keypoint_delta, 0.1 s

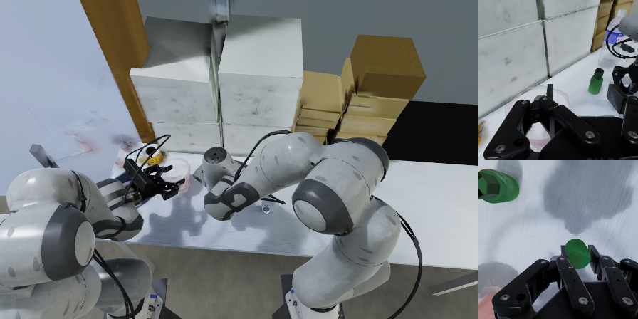R -56 1056 489, 1 100 0, 21 0 -98, 31. L -209 935 552, 71 32 63, 67 0 -75, 74. Camera 1126, 2 83 55, 100 -2 0

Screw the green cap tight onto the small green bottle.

R504486515505501470492501531 L533506489501501498494500504
